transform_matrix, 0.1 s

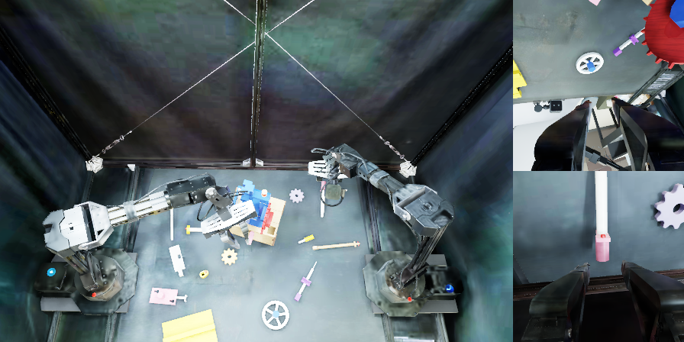R 345 -259 74, 2 -1 -100, 8 100 -1, 32. L 68 30 233, -35 -38 -85, 36 -90 25, 20. Camera -214 21 1231, 45 -3 -89, 0 -100 3
right matrix: -0.997 0.075 0.022 0.345 0.075 0.997 -0.008 -0.259 -0.023 -0.006 -1.000 0.074; gripper: 0.032
left matrix: 0.862 0.364 -0.352 0.068 0.223 -0.897 -0.383 0.030 -0.455 0.251 -0.854 0.233; gripper: 0.020

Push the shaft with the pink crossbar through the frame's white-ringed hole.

right matrix: -0.997 0.075 0.007 0.340 0.075 0.997 -0.010 -0.263 -0.008 -0.009 -1.000 0.055; gripper: 0.033
left matrix: 0.862 0.364 -0.353 0.068 0.222 -0.897 -0.382 0.030 -0.456 0.251 -0.854 0.233
